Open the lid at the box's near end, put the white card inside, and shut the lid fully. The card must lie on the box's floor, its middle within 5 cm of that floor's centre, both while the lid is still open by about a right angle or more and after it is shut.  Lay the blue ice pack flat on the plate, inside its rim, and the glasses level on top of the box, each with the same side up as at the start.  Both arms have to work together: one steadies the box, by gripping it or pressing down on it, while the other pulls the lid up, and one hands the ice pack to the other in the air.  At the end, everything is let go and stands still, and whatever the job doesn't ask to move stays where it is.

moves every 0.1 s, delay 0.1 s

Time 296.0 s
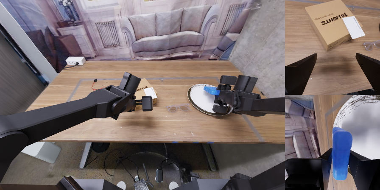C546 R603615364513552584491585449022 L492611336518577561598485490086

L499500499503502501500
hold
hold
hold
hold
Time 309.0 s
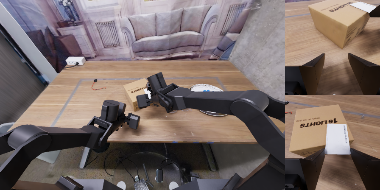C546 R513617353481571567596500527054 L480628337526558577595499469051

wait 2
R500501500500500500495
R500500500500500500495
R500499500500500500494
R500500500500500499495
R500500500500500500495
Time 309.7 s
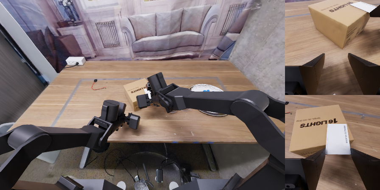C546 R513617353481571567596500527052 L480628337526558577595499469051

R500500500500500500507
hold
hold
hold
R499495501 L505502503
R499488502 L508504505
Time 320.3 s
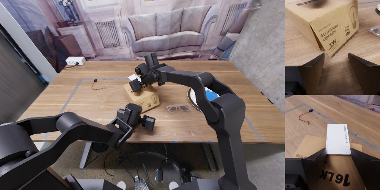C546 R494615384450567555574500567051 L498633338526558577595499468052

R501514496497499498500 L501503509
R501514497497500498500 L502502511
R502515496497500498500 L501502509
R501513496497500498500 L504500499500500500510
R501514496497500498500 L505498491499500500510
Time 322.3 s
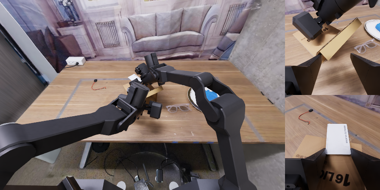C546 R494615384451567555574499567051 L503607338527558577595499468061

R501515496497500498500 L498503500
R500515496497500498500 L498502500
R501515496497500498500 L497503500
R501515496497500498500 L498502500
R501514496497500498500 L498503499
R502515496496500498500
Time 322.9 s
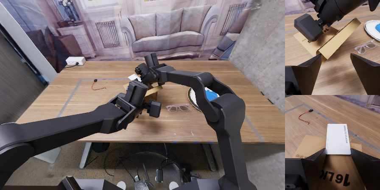C546 R494615384451567555574499567051 L502606339527558577595499468061

R502514497497500498500
R501514496497500498500
R501515496497500498500
R502515497497500498500 L496500496
R502514496497499498500 L493501492
R501515496496499498500 L490504489
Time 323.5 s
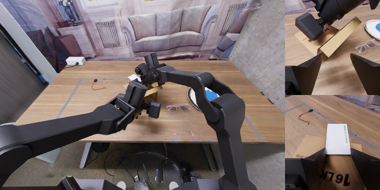C546 R494615384451567555574499567051 L501607337526558577595499468061

R501515496496500498500 L490504488
R501514496497500498500 L493502492
R502509496497500498500 L492502498499501501500
R502505496497500498500 L488503502498503502500
R502501497497500498500 L486503503498504502500
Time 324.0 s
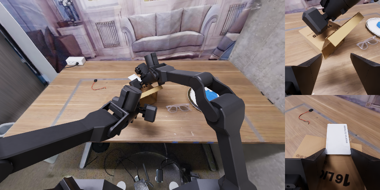C546 R494615384451568555574500567051 L497607334526559576595500468061

R502498497 L486503502498504502500
R500495497 L486503502498504502500
R501493498 L486502503498504502500
R501489499 L486502503498504502500
R500488500 L488502502498503502500
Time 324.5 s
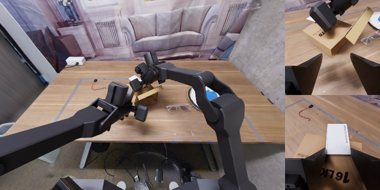C546 R495614383453572551574501567051 L489609336529563572592501461061

R503489499500500502500 L490502504497503502500
R508491498499499503500 L490501507497503502500
R510491497498499503500 L489499510498503502500
R510490497499499503500 L490500510498504502500
R510489497499499503500 L489499510497504502500
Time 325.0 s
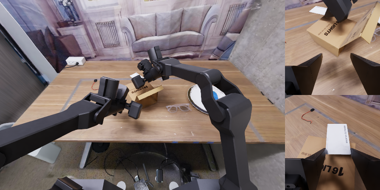C546 R498609382450571550574504568051 L484609339531566568590502457061

R509492497498498503500 L489499509497504502500
R510490498498498503500 L489500509497503502500
R509491499 L491501508498503502500
R510493497499500502500 L495500510498503502500
R512494496 L498500512497503502500
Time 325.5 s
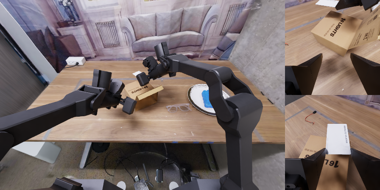C546 R503605381446570547572509569052 L479609344533570563587503451061

R513494496500501502500 L500500514497504501500
R515495497 L499499514497503501500
R513495496500501502500 L500499514497504502500
R512494496 L500499515497503502500
R513494496501501501500 L500500514497504502500
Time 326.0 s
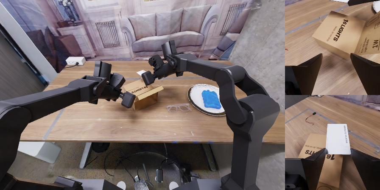C546 R509602379445569548573512568052 L478608351535574557584502446061

R513495496500501501500 L500499513498503501500
R513495496500501501500 L501499513498503501500
R513497495501502501500 L503500513497503501500
R513497495 L504499513497503502500
R513496495501502501500 L503499514497502502500
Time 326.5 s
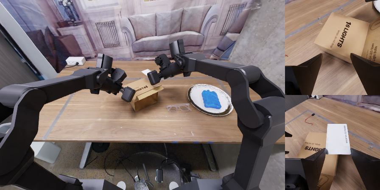C546 R516600377445567550574512566052 L479608358536577552581501441061

R514495496 L503498514498503502500
R514497495501502501500 L504498514498503501500
R514497495501503501500 L503499514498503501500
R513497496 L504500513497502501500
R512497495501502501500 L504500512497502502500
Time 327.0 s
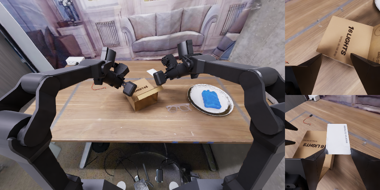C546 R523598375446566553577512563052 L480607365537580547578501438061

R513499494501503500500 L504501512497503502500
R514500494501503500500 L504501513498503502500
R513500494501503500500 L504503513497503502500
R513500493501503500500 L505502513497503502500
R514499494502503500500 L505502512497503502500
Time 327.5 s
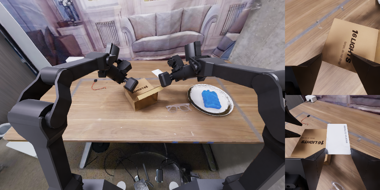C546 R529598372449565556580512560052 L482608371536584542575500434061

R514500494501503500500 L505502512497503502500
R512499494501503501500 L504501512498503502500
R511501492501503500500 L502504507498502501500
R511503492502504500500 L501506503
R511505491502504500500 L501508501
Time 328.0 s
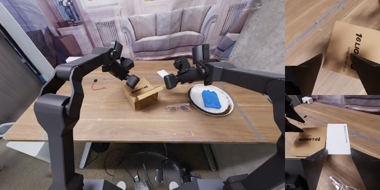C546 R536598368452564560583511555052 L484610376535586537572500431061

R511504491502504500500 L500508501499501500500
R511505491502504500500 L500507501
R510504491502504501500 L501507501499501501500
R511505491502504501500 L500506501
R509504492502503500500 L501507501
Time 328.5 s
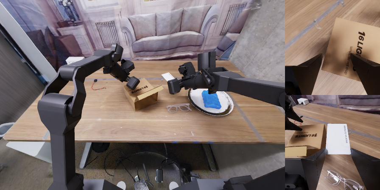C546 R541600364456561566586509550052 L484613377535587535572499430061

R506505492502503500500 L500506500
R503509490502503500500 L500506499
R503509489502503500500 L500507499
R502509489502503500500 L500505499
R502509489503503500500 L500505499
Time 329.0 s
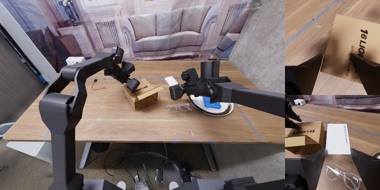C546 R544604359459559570589507545052 L484616377535587535571499430061

R502511490503503500500 L500507499
R502511490502503500500 L500508499
R502509490502502500500 L500508499
R499508491502502500500 L501507498
R496508491503502500500 L500506498
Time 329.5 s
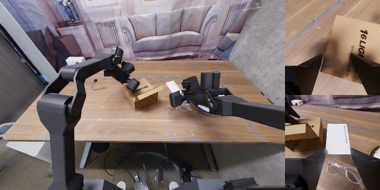C546 R545608354462556574591506542052 L484616377536586537571500430061

R494510490 L500507498
R495510491502501500500 L500507498
R495509491503501501500 L500507498
R495509491503502501500 L500506498
R495510490502502500500 L500507499
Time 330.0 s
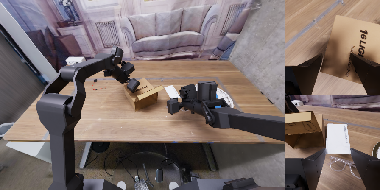C546 R542613349464553577592504540052 L484616377536586537571500430061

R495509491502501500500 L500507498
R494509492503501500500 L499506499
R491508493 L500507498
R490508492502501501500 L500506498
R490507493503500501500 L499506498
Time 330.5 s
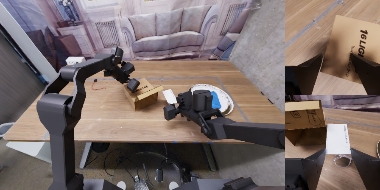C546 R539617345466549580593502538052 L484616377536586537571500430061

R491509492503500500500 L499507498
R490508492503500500500 L500507499
R491507492503501500500 L500507498
R491507493502501501500 L500507498
R490507494503501501500 L500507498
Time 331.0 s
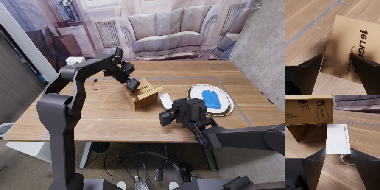C546 R535621341466545582593501538052 L484616377536586537571500430061

R489507494 L499507498
R488505494503500501500 L500507499
R488506494503500501500 L499507499
R487506494503500501500 L500507498
R488506495503500501500 L500507499
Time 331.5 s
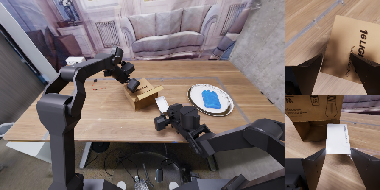C546 R528624338466541585593500537052 L484616377536586537571500430061

R488506494 L500507498
R488505494503500501500 L500506498
R487505496503500501500 L500507498
R486504497503500502500 L500506499
R486504498503500502500 L500506499
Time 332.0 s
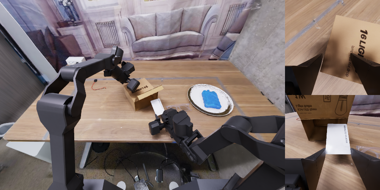C546 R522627336465536587593499538052 L484616377536586537571500430061

R486504498504500502500 L500507498
R486503499504501501500 L500506499
R485503499503501502500 L500506498
R486503499503500502500 L500507498
R487503498503500502500 L500507499
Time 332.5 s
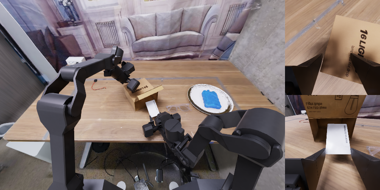C546 R515629335465530589593500537052 L484616377536586537571500430061

R489502503 L499507498
R490502510502500500500 L500506498
R492502513502500500500 L500507498
R492502512502500501500 L499507499
R491501512 L499507498
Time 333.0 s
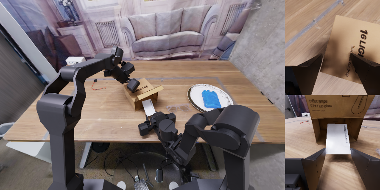C546 R510631338465526590593500537052 L484616377536586537571500430061

R493500509502500500500 L501506498
R495501509 L500507498
R495502512 L500506499
R494501515 L499507499
R495502514 L500506499
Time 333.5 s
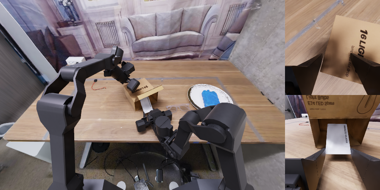C546 R507632344465524590593499537052 L484616377536586537571500430061

R495502513 L500507498
R494502513 L500507498
R494502513 L500507498
R495501513 L500506498
R495502512 L500507498
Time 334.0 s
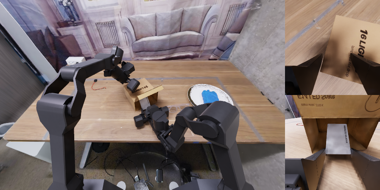C546 R505633350465525590593499537052 L484616377536586537571500430061

R495502511 L500507498
R496501508 L500507498
R498501508 L500506498
R497500508 L500507498
R497501508 L500507498
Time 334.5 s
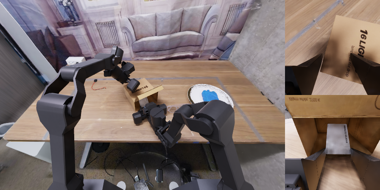C546 R503634355465525590593499537052 L484616377536586537571500430061

R497500507 L500507498
R497500507 L499507498
R497501506 L500506498
R498500505 L500506498
R499500504 L500506499
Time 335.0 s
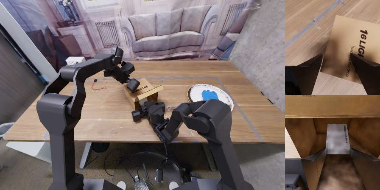C546 R501634358465525590593499537052 L484616377536586537571500430061

R498500504 L500507498
R498501504 L500506498
R498500504 L499507498
R498500504 L500507499
R499501504 L501507498
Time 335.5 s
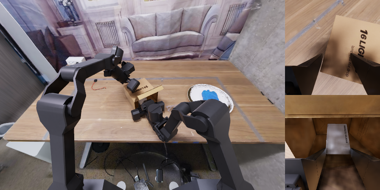C546 R501634360465525590593499537052 L484616377536586537571500430061

R498501504 L500506498
R497500504 L500507498
R498500505 L500507498
R498500505 L500507498
R498500503 L500507498
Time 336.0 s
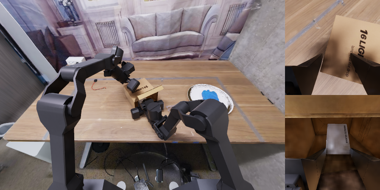C546 R500635363465525590593500537052 L484616377536586537571500430061

L500507498
L500507498
L500507498
L500507498
L500507498
R500501499500500500514 L500506498
R500500500500500500510 L500507498
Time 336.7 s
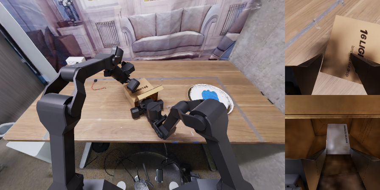C546 R500635363465525590593499537054 L484616377536586537571500430061

L501507498
L500507498
L499506499
L500506498
L500506499
